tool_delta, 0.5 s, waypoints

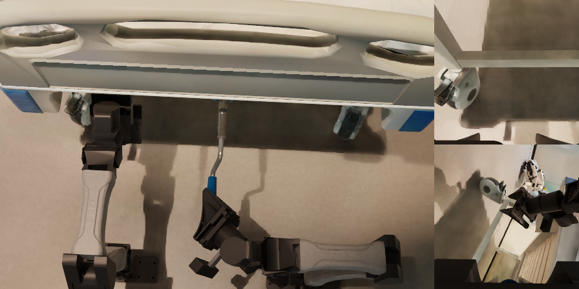R -16 1290 343, -66 28 70, -38 -92 1, 23. L -248 1391 548, 2 67 74, 100 2 -5, 74. Camera 1618, 0 94 34, 100 0 0

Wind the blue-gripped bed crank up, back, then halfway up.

R494500494498501502551 L500500500500500500500
